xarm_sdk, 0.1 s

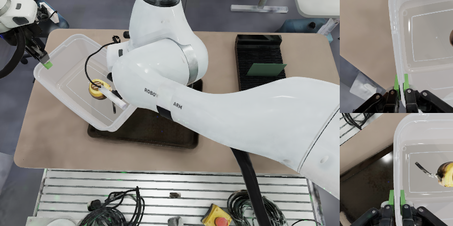R 424 131 158, -14 25 -96, 56 82 13, 9. L 547 435 161, -8 -11 -99, -56 -82 14, 9. Camera 150 18 759, 37 1 -93, 3 -100 0
right.set_servo_cartesian([424.5, 130.6, 158.2, 172.2, -14.6, 147.6])
right.set_gripper_position(92)
left.set_servo_cartesian([546.8, 435.3, 160.5, 172.0, 0.1, -34.2])
left.set_gripper_position(92)

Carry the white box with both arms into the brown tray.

right.set_servo_cartesian([435.8, 97.4, 159.4, 171.7, -14.9, 152.3])
right.set_gripper_position(4)
left.set_servo_cartesian([526.1, 410.1, 159.8, 172.0, 0.1, -29.1])
left.set_gripper_position(0)
